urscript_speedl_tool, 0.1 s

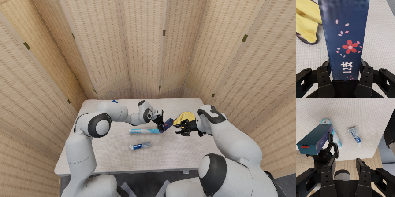R 209 840 470, -79 60 12, -18 -3 -98, 42. L 120 979 577, 56 81 -17, -13 -11 -99, 51. Camera 1098, -1 73 69, 100 2 0

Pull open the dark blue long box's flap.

speedl(in_tool([0.017, -0.047, 0.018, 0.04, -0.55, 0.07]), a=5) # right
rq_move(130) # right
speedl(in_tool([0.010, 0.059, 0.024, -0.09, 0.71, 0.08]), a=5) # left
rq_move(221) # left
